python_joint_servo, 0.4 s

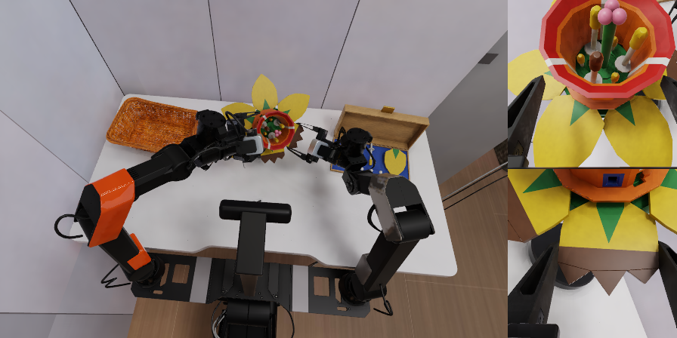R joints 15 104 -47 -49 46 -47, 387 -99 175, 46 88 -13, 73 -30 61, 74. L joints -46 95 -81 5 -1 53, 330 8 264, 63 -67 -38, -67 -23 -71, 96. Camera -106 -4 889, 46 2 -89, 8 -100 1
right.servo_j([0.263, 1.814, -0.825, -0.851, 0.805, -0.816])
right.gripper.move(0.074)
left.servo_j([-0.800, 1.654, -1.412, 0.083, -0.016, 0.925])
left.gripper.move(0.096)

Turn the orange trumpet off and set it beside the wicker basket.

right.gripper.move(0.060)
left.servo_j([-0.795, 1.789, -1.500, 0.051, -0.028, 0.931])
left.gripper.move(0.097)
